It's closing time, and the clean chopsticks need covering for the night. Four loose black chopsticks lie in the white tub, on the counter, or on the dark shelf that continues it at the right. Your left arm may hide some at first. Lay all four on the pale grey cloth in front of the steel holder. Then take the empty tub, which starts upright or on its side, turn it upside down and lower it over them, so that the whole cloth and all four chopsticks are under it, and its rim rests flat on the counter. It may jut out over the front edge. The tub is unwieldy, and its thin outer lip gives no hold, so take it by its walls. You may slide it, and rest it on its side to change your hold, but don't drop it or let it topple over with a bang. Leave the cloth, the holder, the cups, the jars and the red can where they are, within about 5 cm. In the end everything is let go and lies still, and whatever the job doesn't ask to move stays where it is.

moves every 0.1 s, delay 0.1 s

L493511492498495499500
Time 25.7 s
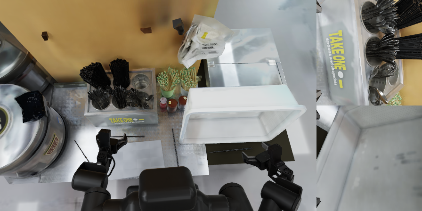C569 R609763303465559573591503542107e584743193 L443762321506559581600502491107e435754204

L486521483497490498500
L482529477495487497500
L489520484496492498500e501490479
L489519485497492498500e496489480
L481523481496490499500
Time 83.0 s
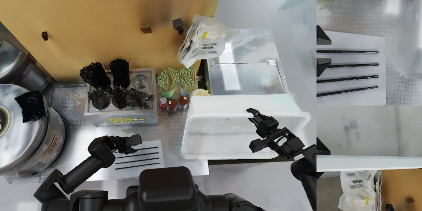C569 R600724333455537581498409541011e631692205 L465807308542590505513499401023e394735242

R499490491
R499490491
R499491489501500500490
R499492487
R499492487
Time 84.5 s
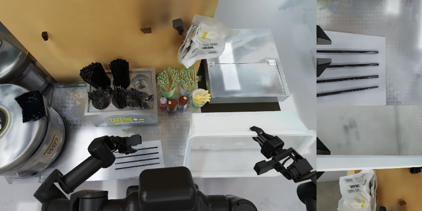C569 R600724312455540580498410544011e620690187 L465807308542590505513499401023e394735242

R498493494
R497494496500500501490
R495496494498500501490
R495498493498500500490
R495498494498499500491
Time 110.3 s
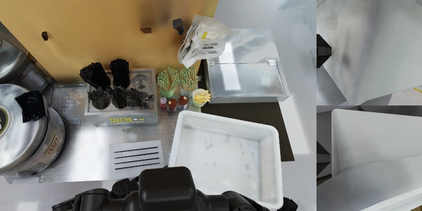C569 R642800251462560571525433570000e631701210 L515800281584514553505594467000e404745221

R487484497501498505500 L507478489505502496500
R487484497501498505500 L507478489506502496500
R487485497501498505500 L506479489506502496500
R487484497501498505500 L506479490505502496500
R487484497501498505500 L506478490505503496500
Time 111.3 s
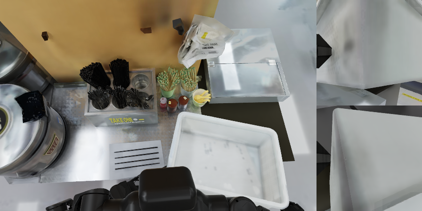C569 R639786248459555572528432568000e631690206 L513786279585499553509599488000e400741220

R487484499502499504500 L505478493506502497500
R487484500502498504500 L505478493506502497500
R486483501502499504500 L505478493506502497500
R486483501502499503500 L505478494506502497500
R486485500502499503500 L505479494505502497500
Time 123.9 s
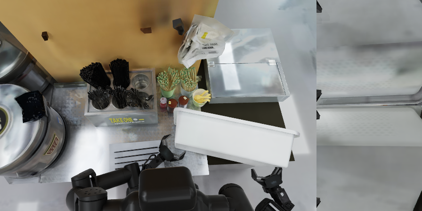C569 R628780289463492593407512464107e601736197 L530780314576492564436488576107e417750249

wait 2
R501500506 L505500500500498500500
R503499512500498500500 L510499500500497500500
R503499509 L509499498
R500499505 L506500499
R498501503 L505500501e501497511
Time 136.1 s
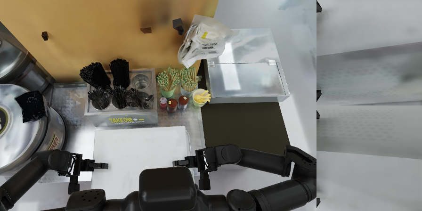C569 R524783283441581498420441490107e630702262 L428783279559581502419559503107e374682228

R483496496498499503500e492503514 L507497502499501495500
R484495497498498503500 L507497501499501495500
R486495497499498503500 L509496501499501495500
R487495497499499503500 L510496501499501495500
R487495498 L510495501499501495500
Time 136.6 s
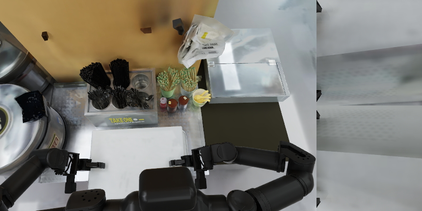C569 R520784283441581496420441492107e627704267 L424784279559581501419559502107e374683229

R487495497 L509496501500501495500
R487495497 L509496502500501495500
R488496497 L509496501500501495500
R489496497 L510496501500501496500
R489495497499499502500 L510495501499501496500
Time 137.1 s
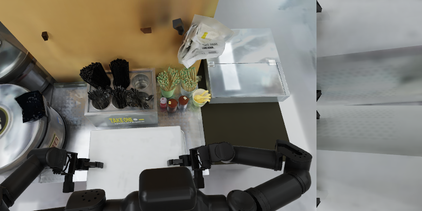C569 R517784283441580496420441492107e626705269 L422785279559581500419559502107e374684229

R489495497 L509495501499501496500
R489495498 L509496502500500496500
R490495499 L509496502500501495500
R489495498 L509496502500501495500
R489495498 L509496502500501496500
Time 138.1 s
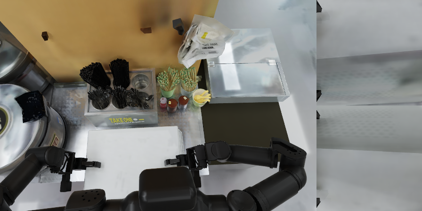C569 R514785283441581495420441492107e623707272 L419786280559581499419559500107e374685230

R493495499 L511495502501501496500
R493494498 L511495501500501497500
R493494498 L511495500500501497500
R493494498 L511495502500501496500
R495496499 L508496502
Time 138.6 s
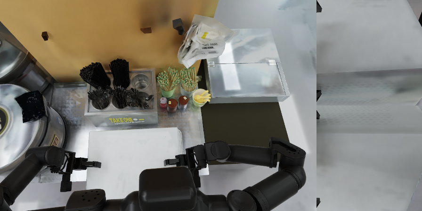C569 R513785283441580494420440492107e623708272 L420785280561579498421561501107e374685230

R496497500 L506498502
R496497500 L506498502
R497497500 L506498502
R497497500 L506498502
R496497500 L506498502
R496497500 L506498502
R496497500 L506498502
R496497500 L506498502
R497497500 L506498502
R497497500 L506498502
R501500502499501500500 L500501501501500501500
R505504504499501498500 L495504501501499503500
R506504504 L495503500500500503500
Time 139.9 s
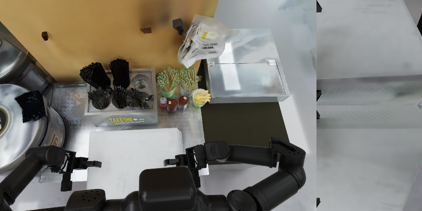C569 R514785283441581494420441493107e623707272 L420785281560580500420560501107e374685230

R508501504 L492500498
R511498502 L490497499
R512497503 L488496500
R510496502 L489496500
R509496502 L490497501
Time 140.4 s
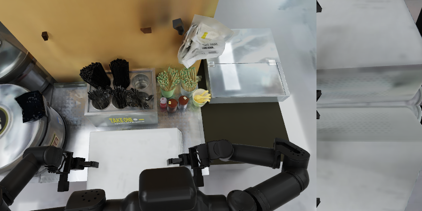C569 R518785284442581494419442493107e625705270 L416785280559581499419559501107e374684230

R508496502 L491497501
R506497502 L493497501
R505497502 L493497501
R505497502 L493498501
R505497502 L493498501
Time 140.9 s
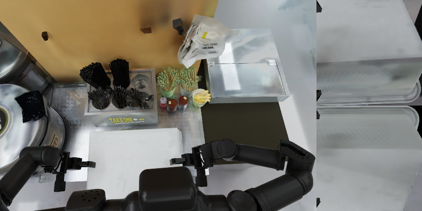C569 R521784284442581494419442493107e627703268 L413784280559581499419559501107e374683229

R505497502 L494497500
R504497502 L494497501
R504497502 L495498501
R504497502 L495498501
R504498502 L495498500
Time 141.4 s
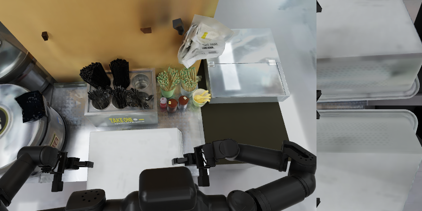C569 R524783284442581494419442493107e628702266 L410783279559581499419559501107e374683229

R503498502 L495498501
R504498502 L495498501
R504497502 L495498501
R504497502 L495498501
R503497501 L495498501
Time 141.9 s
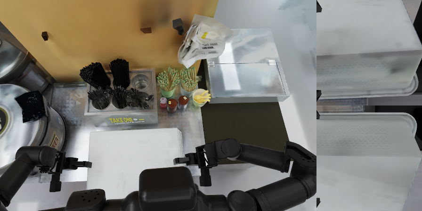C569 R526782284442581494419442493107e629701265 L408782279559581499419559501107e374682228

R504498501 L495498501
R503498502 L495498500
R502499502 L497498501
R501499502 L498499501
R501499502
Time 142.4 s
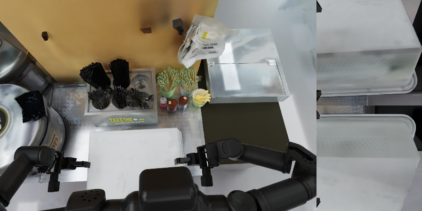C569 R527782284442581494419442493107e630700264 L407782279559581499419559501107e374682228

hold
hold
hold
hold
hold
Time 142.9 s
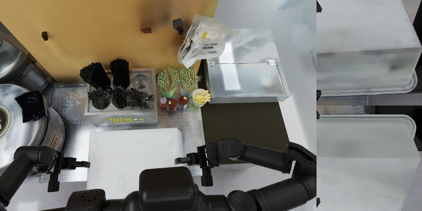C569 R527782284442581494419442493107e630700264 L407782279558581499419558501107e374682228

hold
hold
hold
hold
hold
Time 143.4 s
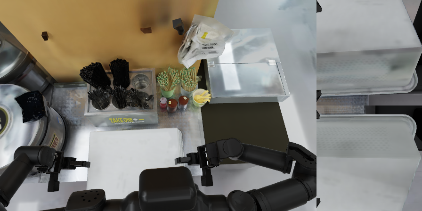C569 R527782285442581494419442493107e630700264 L407782280558581499419558501107e374682228

hold
hold
hold
hold
hold
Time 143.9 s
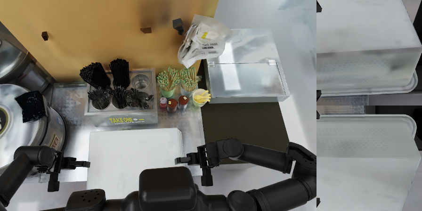C569 R527782285442581494419442493107e630700264 L407782280558581499419558501107e374682228

done
